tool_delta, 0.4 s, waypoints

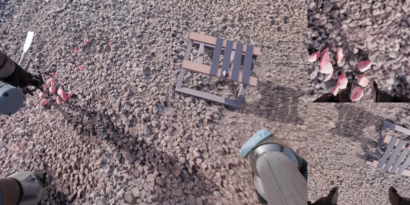R 523 346 332, -4 88 47, -100 -1 -5, 88. L -484 699 309, 0 100 0, -88 0 -47, 37. Camera 764, 1 94 34, 100 -1 0

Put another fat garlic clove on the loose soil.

R500500500500500500501 L501504546500500500501
